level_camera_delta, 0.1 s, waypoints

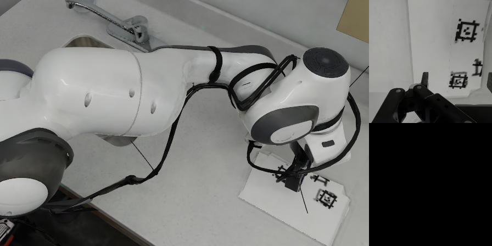R 253 817 414, 11 99 -4, 53 -3 85, 78. Camera 926, 0 83 55, 100 0 0

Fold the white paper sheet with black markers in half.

R459478483513496495509
